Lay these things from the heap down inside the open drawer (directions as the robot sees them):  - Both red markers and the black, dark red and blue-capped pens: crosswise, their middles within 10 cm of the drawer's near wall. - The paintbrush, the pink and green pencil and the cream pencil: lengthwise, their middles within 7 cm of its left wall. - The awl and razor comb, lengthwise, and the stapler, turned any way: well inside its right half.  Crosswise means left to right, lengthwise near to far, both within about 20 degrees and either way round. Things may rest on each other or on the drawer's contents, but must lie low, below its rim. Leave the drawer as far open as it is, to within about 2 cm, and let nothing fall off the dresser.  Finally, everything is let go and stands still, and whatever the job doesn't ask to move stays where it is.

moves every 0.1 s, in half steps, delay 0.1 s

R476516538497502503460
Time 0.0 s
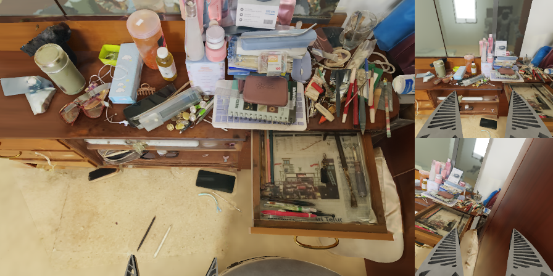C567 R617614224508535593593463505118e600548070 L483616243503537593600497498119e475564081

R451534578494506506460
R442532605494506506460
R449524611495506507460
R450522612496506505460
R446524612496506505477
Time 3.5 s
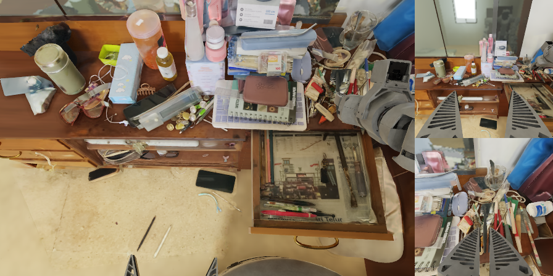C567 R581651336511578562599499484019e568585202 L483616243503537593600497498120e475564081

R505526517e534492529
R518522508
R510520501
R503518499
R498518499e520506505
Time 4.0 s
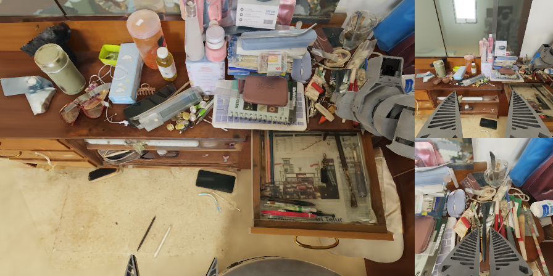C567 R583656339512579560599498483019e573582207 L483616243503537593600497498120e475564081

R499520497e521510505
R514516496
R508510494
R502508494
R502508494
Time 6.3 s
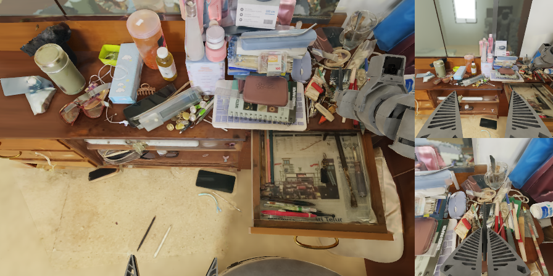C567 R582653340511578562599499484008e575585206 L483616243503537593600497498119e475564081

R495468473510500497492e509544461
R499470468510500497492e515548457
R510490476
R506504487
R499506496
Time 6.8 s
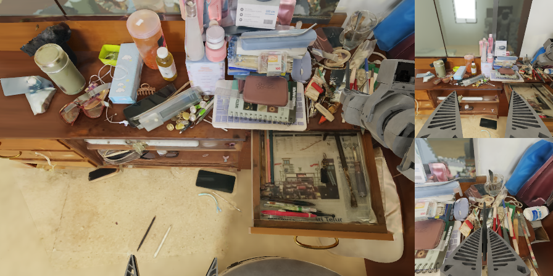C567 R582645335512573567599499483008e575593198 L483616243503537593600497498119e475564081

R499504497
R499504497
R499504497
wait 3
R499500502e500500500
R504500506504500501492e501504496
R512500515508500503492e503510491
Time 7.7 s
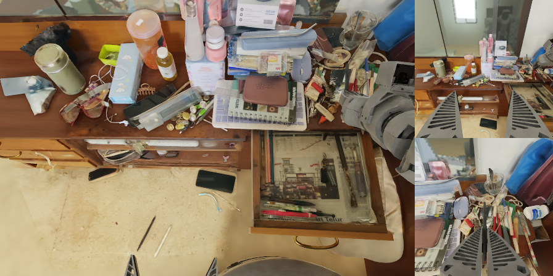C567 R582646334512573567599499484008e575593197 L483616243503537593600497498119e475564081

R517498525514500503492e506514487
R526496530518502504492e508518482
R529492533520500503492e510520478
R532486536525496502492e511524474
R532480536528492499492e513526469
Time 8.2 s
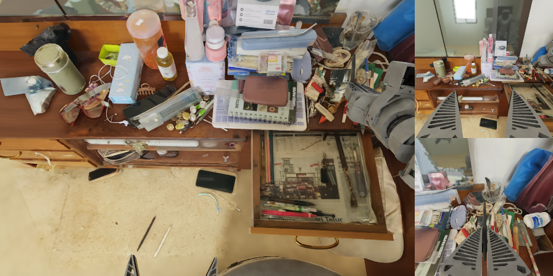C567 R586645341510564576599503484008e577597193 L483616243503537593600497498119e475564081

R530476530529488495492e514528465
R520470522529482491492e515528463
R510466514528476486492e516528459
R495468502527470482492e517528457
R479476486527464478492e518528453
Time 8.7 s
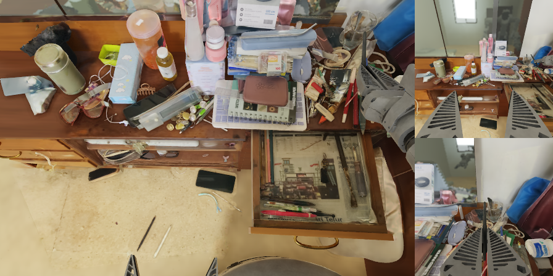C567 R590637347501542591600497500008e581604185 L483616243503537593600497498119e475564081

R461490467523458472492e518528449
R444506449516454467492e518526449
R431526431510450465492e517522451
R426550415504448463492e517520451
R424574397499446461492e517518451
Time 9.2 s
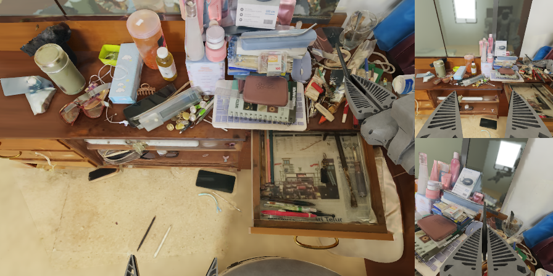C567 R577637336474532591588470536008e585610173 L483616243503537593600497498119e475564081

R429592382493446459492e516516453
R442606370489448460492e516514453
R454614363485452463492e513512456
R471614365483456464492e512510460
R484608369482460466492e512508466
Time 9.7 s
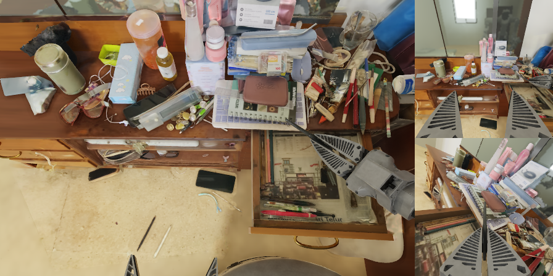C567 R561660306451551571551451571008e588613162 L483616243503537593600497498119e475564081

R497596382483466471492e510506472
R505580400485472476492e508504477
R510560423488480481492e506502483
R508538452491488488492e504502489
R506518477496494494492e503500497
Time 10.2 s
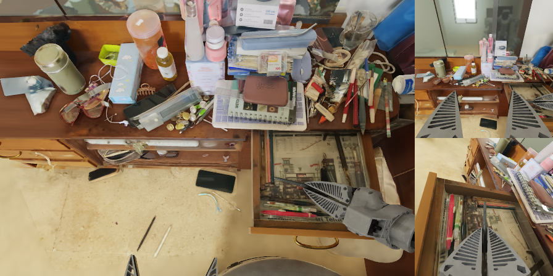C567 R559679283448568552523453585008e590614156 L483616243503537593600497498119e475564081

R506508489
R505508491
R505506493
R506506494
R506506494
R505504498
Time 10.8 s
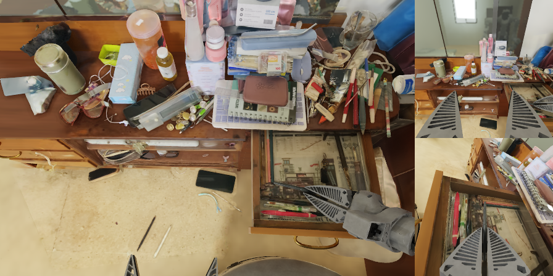C567 R560680281448569550520453586008e590614156 L483616243503537593600497498119e475564081

hold
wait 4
R500500500500500500514
R500500500500500500512
R500500500500500500511
hold
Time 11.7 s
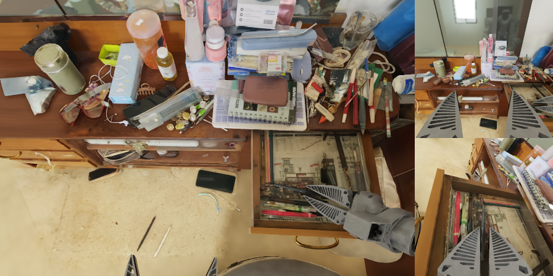C567 R560681281448570550520453586018e590614155 L483616243503537593600497498119e475564081

hold
hold
R497486508499518508500
R497474516499536516500
R495468521501546522500
R497470520501548522500e450486449
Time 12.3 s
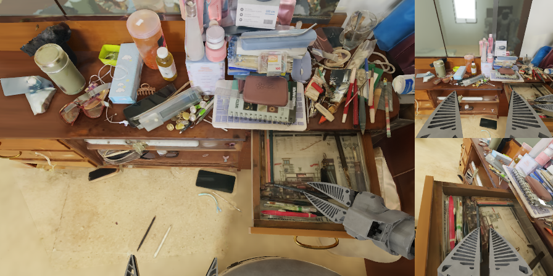C567 R560677283452567557535455582018e584613152 L483616243503537593600497498119e475564081

R503470522499548521500e460486456
R506470525499546521500
R508468530499546521500
R508468530498546523500e455478484
R510468531499548521500e462480487
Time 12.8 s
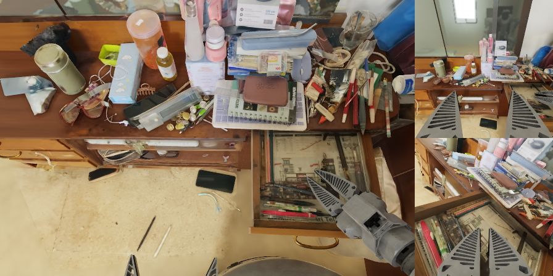C567 R562670290467560573571465561018e571608145 L483616243503537593600497498119e475564081

R515472531499548521500
R511472529498546523500
R508468530498546523500e461476508
R507468530498546523500e487492508
R517470531500546519500
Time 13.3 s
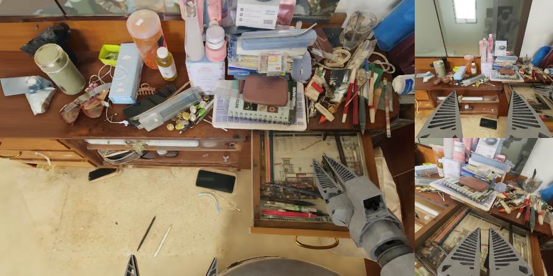C567 R565663298488557581594481528018e561603145 L483616243503537593600497498119e475564081

R520470534500546517500
R513470534500544519500e500500536
R523472544498544518500e507504553
R533474552498544518500
R539472564500544519500
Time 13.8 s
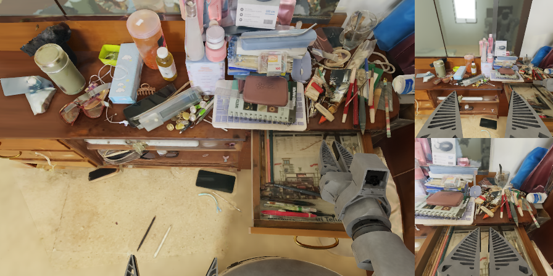C567 R570656307511557581599497488018e561602154 L483616243503537593600497498119e475564081

R546474573500544519500
R551472579500544517500
R550470581502544518500
R551470579502546518500
R551470579500546519500
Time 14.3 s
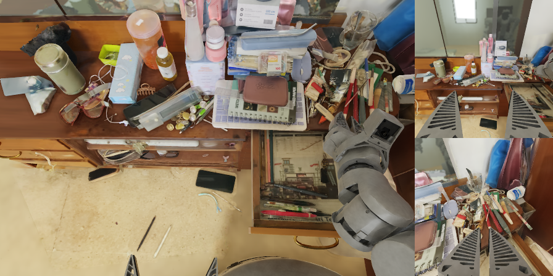C567 R582653324531562572586513451018e562598176 L483616243503537593600497498119e475564081

R528474552500526511500
R507476523501508503500
R498496499
R497502497
R497502497
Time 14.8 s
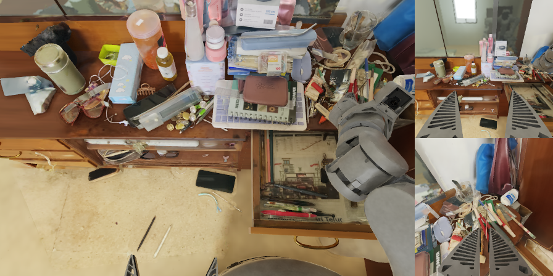C567 R588649332538563567577518439018e564591190 L483616243503537593600497498119e475564081

R498502495
hold
hold
hold
hold
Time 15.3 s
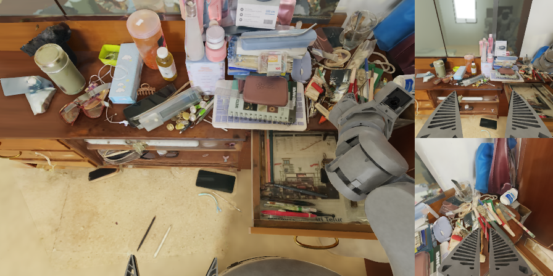C567 R588649332538564567577518438018e564591191 L483616243503537593600497498119e475564081

R505514510497498503495
R510528520491496507495
R515532529491496507500
R509526529495496507500
R505522521e527500524
R504518514e526506516
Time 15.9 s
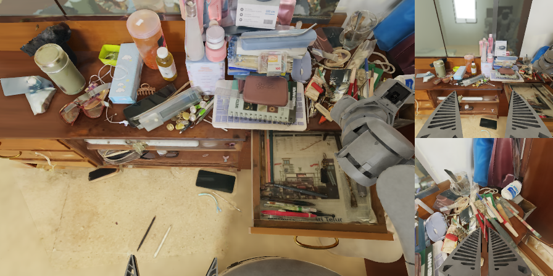C567 R589657335533570563577519439013e567589197 L483616243503537593600497498119e475564081

R514514507
R511512504
R503508503
R500506506
R500502506
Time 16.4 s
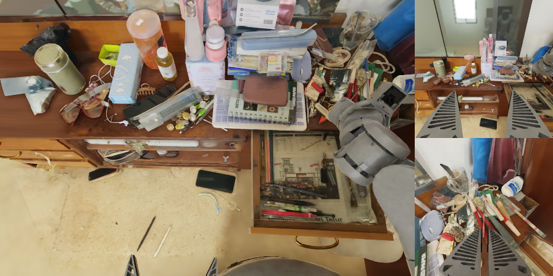C567 R590661336534570563577518438013e570589198 L483616243503537593600497498119e475564081

R499498508e511504504
R499496508e511504504
R511498504
R508496503
R503496503
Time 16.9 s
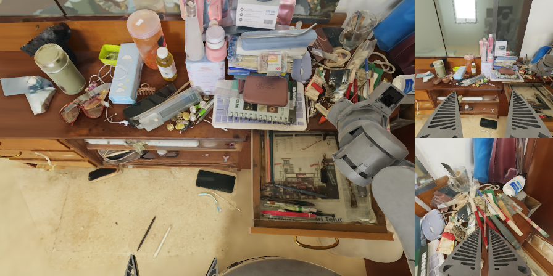C567 R589662336533570563577519439013e571590198 L483616243503537593600497498119e475564081

R504496501
R504500501
hold
hold
hold
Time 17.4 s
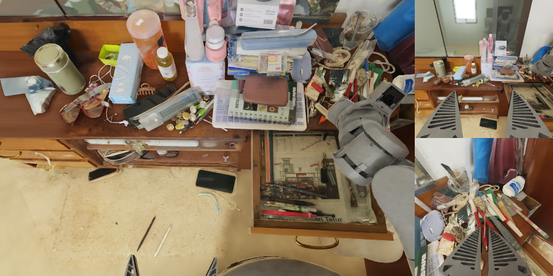C567 R590661337533570563577519439013e571590198 L483616243503537593600497498119e475564081

hold
R500500500498500499486
R500500500498500499486
R501500498500500500495
R499502497
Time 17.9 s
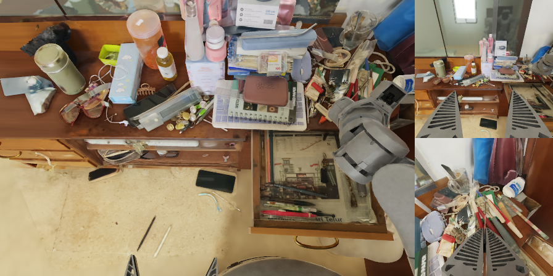C567 R590661337533570563577519439001e571590199 L483616243503537593600497498119e475564081

R497506497
R499504497
R498482499
R499464497503500497499
R494456492506502494499
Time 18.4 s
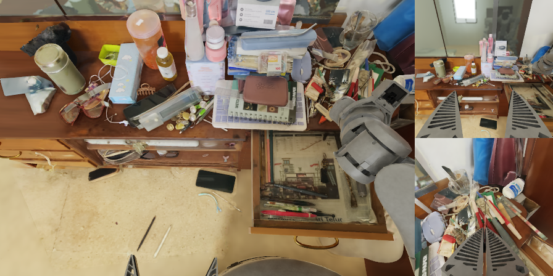C567 R590658337534569564577519439001e571590198 L483616243503537593600497498119e475564081

R490458486507502492499
R488460479509502493499
R488462475509502493499
R494480481506502496499
R499494491
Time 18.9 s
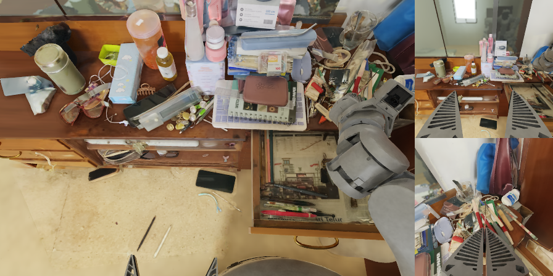C567 R587649333538563567577518439001e568593192 L483616243503537593600497498119e475564081

R503496497
R502494501
R502494501
R502496501
hold
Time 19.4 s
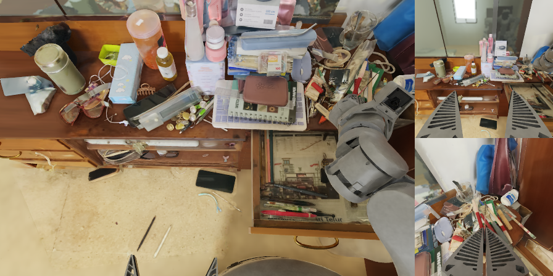C567 R587649332538563568577519439001e568595189 L483616243503537593600497498119e475564081

hold
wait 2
R469504462499488497499
R438510423495476496499
R427526398492470497499
R428528397492468497499
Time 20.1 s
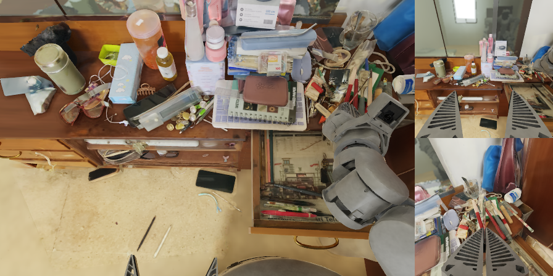C567 R579648324533562571583516447001e567599180 L483616243503537593600497498119e475564081

R420532402492466499499
R413534408489464500499
R405542420484462503499e496510446
R397548432480458504499e490500469
R395554442477458505499
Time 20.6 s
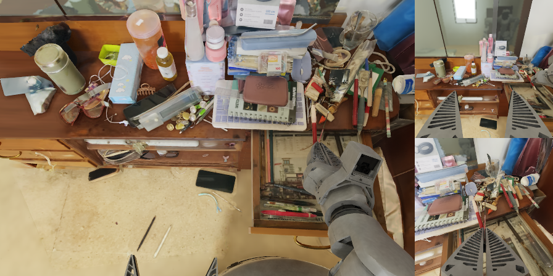C567 R559655302512569571596511473001e569606162 L483616243503537593600497498119e475564081

R397556449477460507499
R416570467477468507499
R436582482477476505499
R463572496483486505499
R480552504490494505499
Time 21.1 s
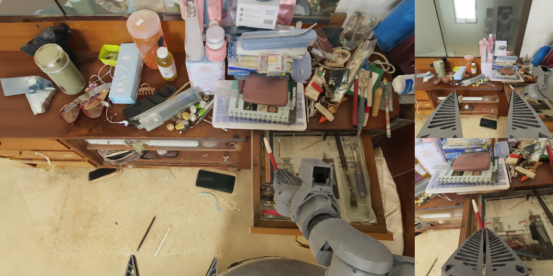C567 R540673292493582557599511496001e569605166 L483616243503537593600497498119e475564081

R489536507492498504499
R488528509494498504499
R489512507e513502517
R492510497e514504509
R496510494
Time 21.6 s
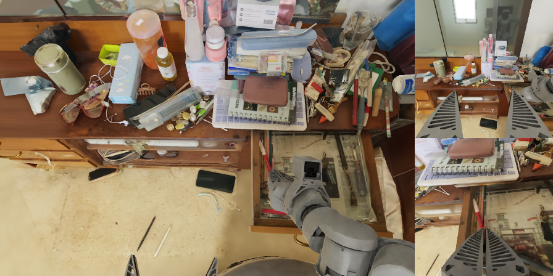C567 R539679294491584553599513497001e570605171 L483616243503537593600497498119e475564081

R496510492
R496510492
R494510492
R494510492
R494510492
R494510492
R494510492
R495510490
R495510490
R495510490
R495510490497498501519
R495510490497498501519
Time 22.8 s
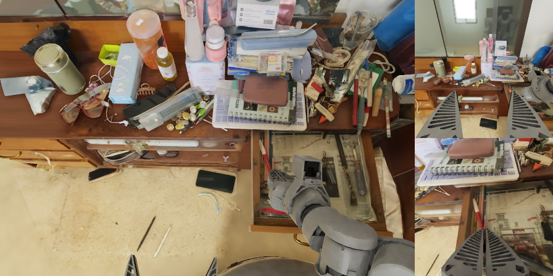C567 R539680294491584554599513497002e571605172 L483616243503537593600497498119e475564081

R497510490496498501515
R494504494
R497498501
R499496502
R501498503
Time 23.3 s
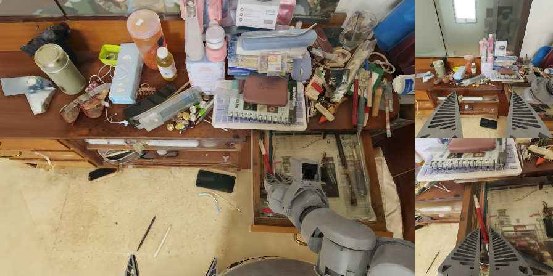C567 R538681293490585552599513498018e571605171 L483616243503537593600497498119e475564081

R516452520515506493500
R529406538531512485500
R561406543527512484500
R591430542516512484500
R613440548510510484500
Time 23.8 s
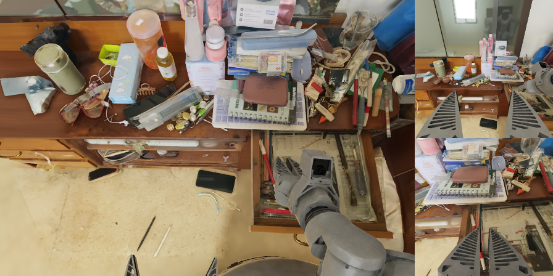C567 R546666300500577564600506493018e571606169 L483616243503537593600497498119e475564081

R614440550508510484500
R615440553508510484500e511494536
R612442556508508484500e510492537
R598452566506506489500
R594460577505506491500
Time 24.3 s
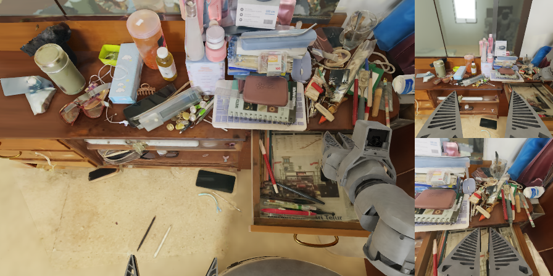C567 R574653312516572568599493484018e575605177 L483616243503537593600497498119e475564081

R596470589503506491500
R596476595501506490500
R597474599501508490500
R594474601503508491500
R558478565504504495500
